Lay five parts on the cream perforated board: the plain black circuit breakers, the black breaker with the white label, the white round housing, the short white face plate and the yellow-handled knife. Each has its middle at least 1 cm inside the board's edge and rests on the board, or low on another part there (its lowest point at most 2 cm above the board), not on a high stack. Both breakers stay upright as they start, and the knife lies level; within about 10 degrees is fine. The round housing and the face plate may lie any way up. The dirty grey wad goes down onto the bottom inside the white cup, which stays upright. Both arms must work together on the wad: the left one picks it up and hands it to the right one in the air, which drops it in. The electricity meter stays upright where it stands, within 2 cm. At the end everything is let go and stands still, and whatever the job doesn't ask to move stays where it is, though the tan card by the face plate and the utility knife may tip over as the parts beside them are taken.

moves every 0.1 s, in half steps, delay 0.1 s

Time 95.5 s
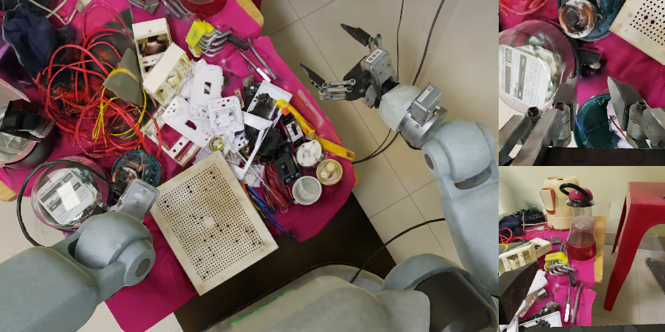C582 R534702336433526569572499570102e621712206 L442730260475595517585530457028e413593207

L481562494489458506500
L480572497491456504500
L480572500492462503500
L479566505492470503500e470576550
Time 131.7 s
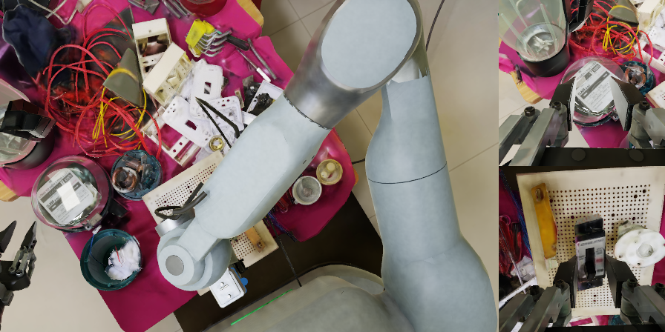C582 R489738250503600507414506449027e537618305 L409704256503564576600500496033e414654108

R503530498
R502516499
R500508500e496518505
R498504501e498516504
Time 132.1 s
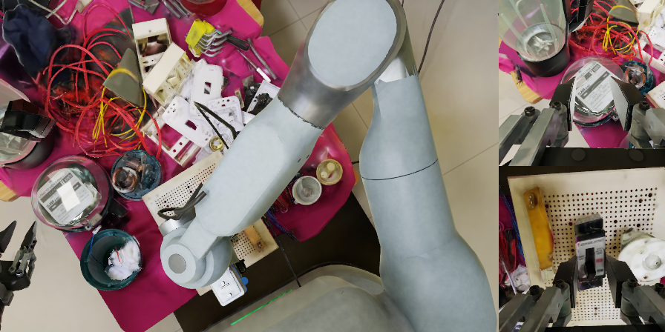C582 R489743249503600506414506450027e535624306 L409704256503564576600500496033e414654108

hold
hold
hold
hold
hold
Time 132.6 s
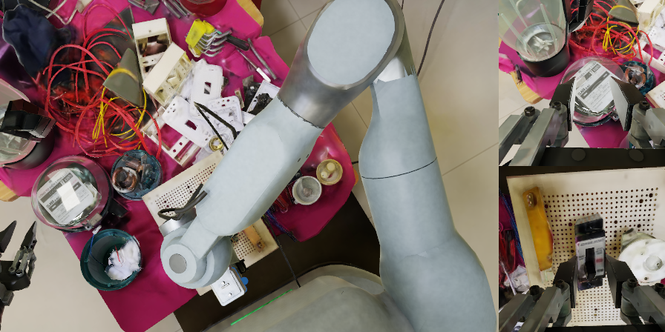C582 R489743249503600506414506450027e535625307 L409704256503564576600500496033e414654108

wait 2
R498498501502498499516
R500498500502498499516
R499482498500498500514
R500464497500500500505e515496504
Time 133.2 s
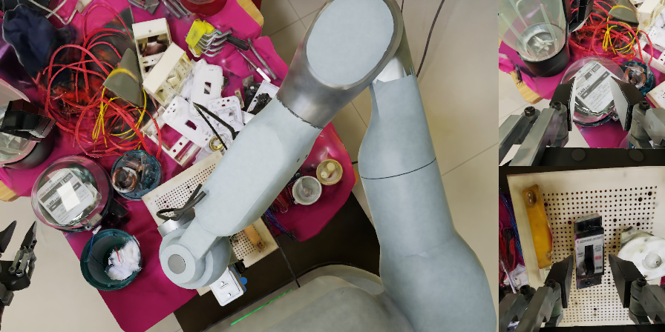C582 R489742249504600506414506449041e537624307 L409704256503564576600500496033e414654108

R505446506e534484505
R512438509
R534458539498504501500
R554480562497508502500
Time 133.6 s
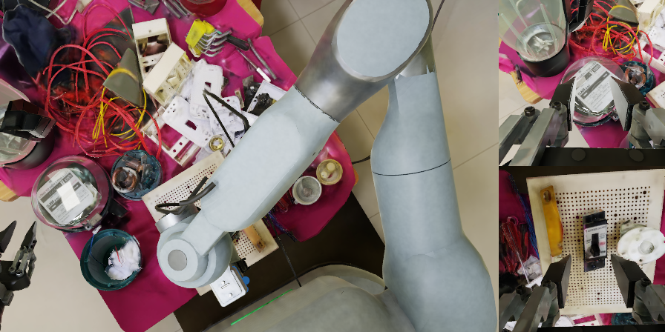C582 R491732253503600506413505450042e549622308 L409704256503564576600500496033e414654108

R579496583497512502500
R590500590497514502500e671496493
R594500592496514501500e677504476
R592500594496514501500
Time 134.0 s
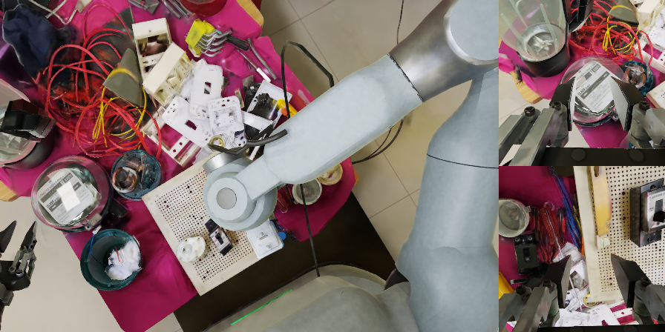C582 R505731268501600503410502457042e575622308 L409704256503564576600500496033e414654108

R582512584496514501500
R572524574496514501500
R549544549497510500500
R530558530
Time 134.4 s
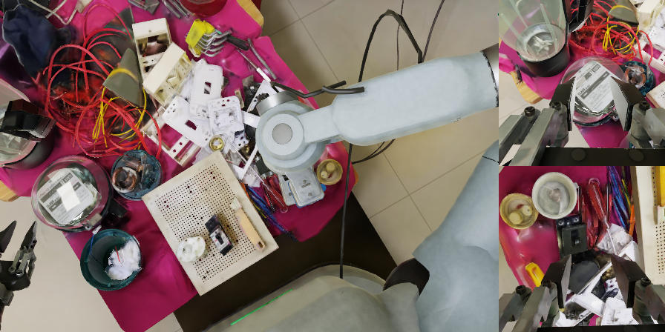C582 R520734285500600501406500465042e601628302 L409704256503564576600500496033e414654108

R516554505
R510542500
R503522498
R503508498
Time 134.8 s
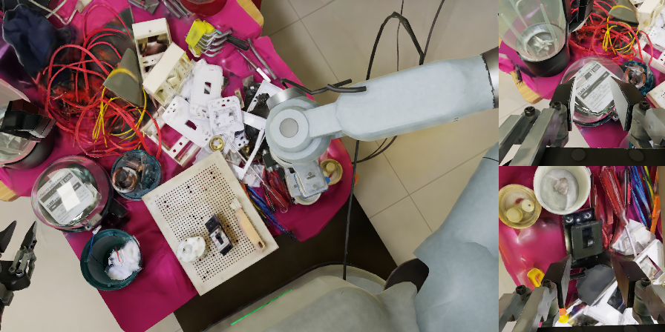C582 R522743287500600500406500466042e604632302 L409704256503564576600500496033e414654108

hold
hold
R502510499500496500514
R503520498500494500514
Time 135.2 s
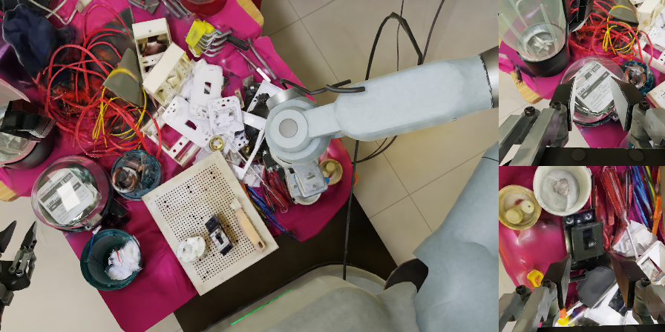C582 R522744287500600500406500466043e603632302 L409704256503564576600500496033e414654108

R506530495499496498510
R505534496499496498500
R503536498
R502538496
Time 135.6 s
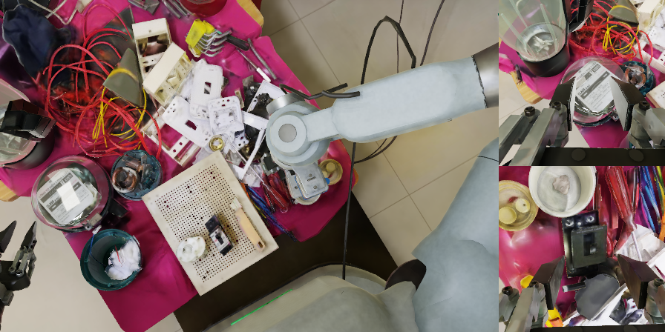C582 R523749287500600500407500463055e602634303 L409704256503564576600500496033e414654108

R503534498
R505528496
R503514498
R502506499
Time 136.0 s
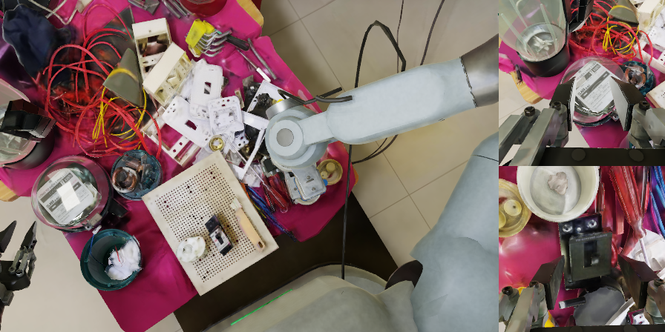C582 R523755287500600500407500463055e600636305 L409704256503564576600500496033e414654108

hold
hold
hold
hold
R500500497500500500460
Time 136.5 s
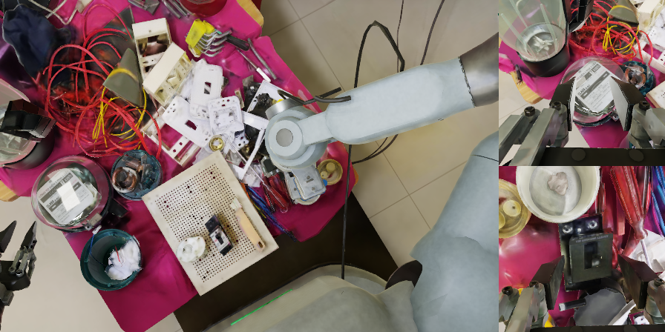C582 R523755287500600500407500463055e599636305 L409704256503564576600500496033e414654108

R502500499500500500460
R502484499500500500460
R502468499500500500461
R498444501500500500461
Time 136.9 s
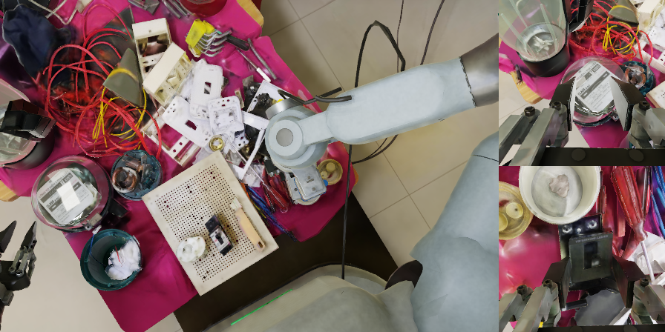C582 R524753286501600499407500463040e601635304 L409704256503564576600500496033e414654108

R495430504501500502461
R492438506
R494456505
R497476502
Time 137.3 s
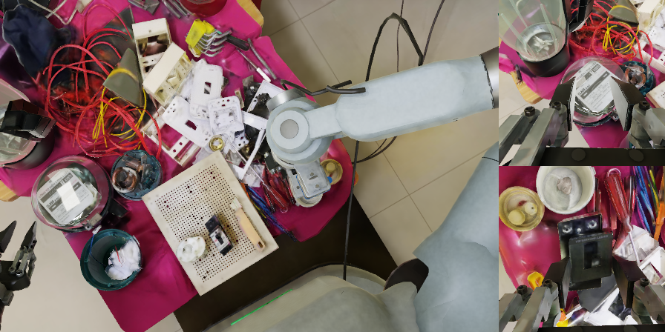C582 R523743286501600499407500463040e604632302 L409704256503564576600500496033e414654108

R497490502
R500496500
R500496500
R500496500
R498496501
hold
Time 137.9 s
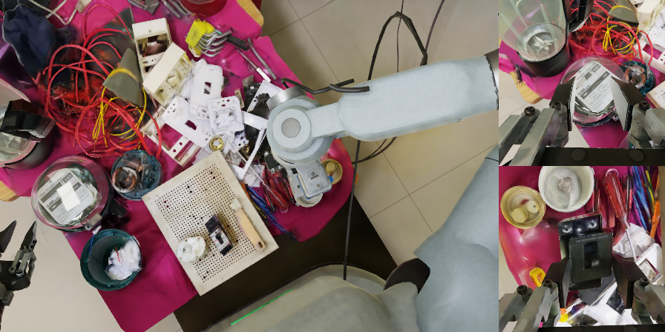C582 R523741287500600500407500463040e604631301 L409704256503564576600500496033e414654108

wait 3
R499486498
R496472498
R487470500500516500490
R482476499502528499490
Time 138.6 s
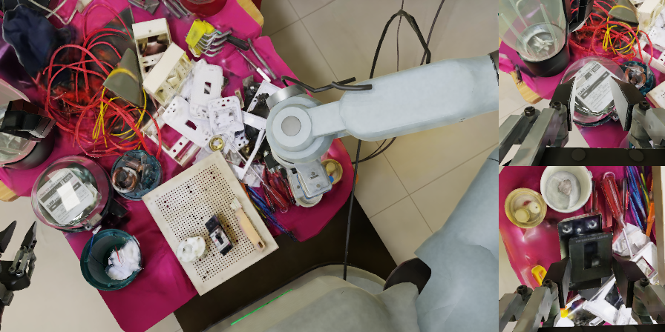C582 R523738286500600499406500465040e604630301 L409704256503564576600500496033e414654108

R466480495503538498490
R452482489502546499490
R447490489500542497490
R449498488500538497490e427478522
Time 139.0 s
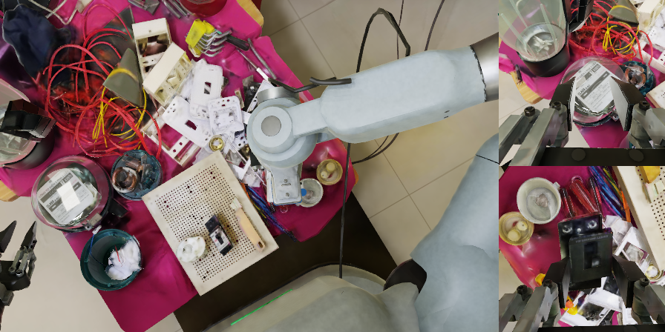C582 R516734284502600499400502494040e596626304 L409704256503564576600500496033e414654108

R446502488502544499490e424482522
R446502488503550498490
R442502486502552496490
R437502482500554497490
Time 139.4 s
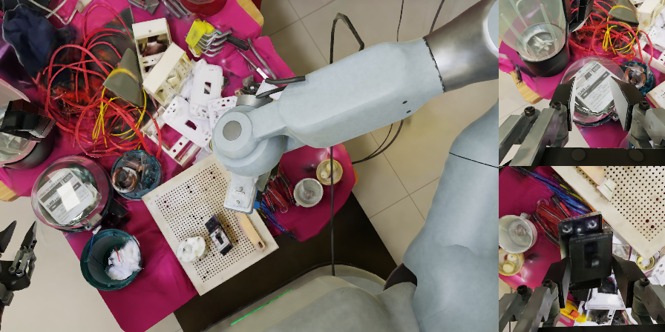C582 R506733280504600499404504529040e580621307 L409704256503564576600500496033e414654108

R438502484502554499490
R452500506506550495490e367346424
R457500512508546494490e385386426
R454500515509540496490
